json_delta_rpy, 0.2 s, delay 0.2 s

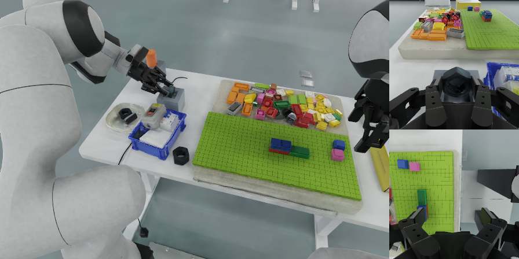R 332 -247 267, 1 1 -100, -100 -1 -1, 85. L 622 318 56, 0 -87 -48, -100 -1 1, 42. Camera -115 2 679, 65 18 -74, 26 -96 0

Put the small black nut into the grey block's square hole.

{"left": {"position": {"x": -0.1, "y": 0.3, "z": 0.5}, "grip": 0.03}}
